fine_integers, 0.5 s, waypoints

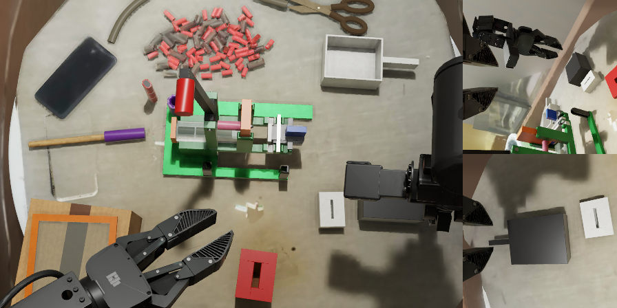R 233 -328 109, -3 -25 -97, 95 -31 5, 30. L 237 3 278, 33 -88 -34, 86 43 -29, 30. Camera 176 -3 1005, 20 -4 -98, -20 -98 0
23272,-32806,10935,23912,17181,-2527,2969,23727,333,27830,8989,18508,-9983,2992

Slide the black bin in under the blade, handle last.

23425,-35322,6180,23582,17977,-3245,3038,23484,163,28006,11492,16398,-8045,3048
